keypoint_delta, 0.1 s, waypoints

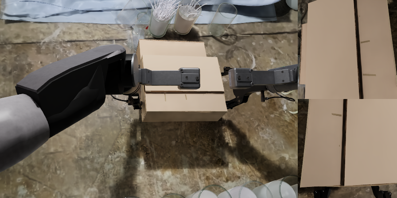R 330 715 390, -49 84 23, -8 -31 95, 70. L 98 715 372, 28 89 37, 8 36 -93, 70. Camera 859, 16 89 43, 99 -17 0

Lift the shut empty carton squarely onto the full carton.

R496500515499500499499500499 L504500514502498505498502497
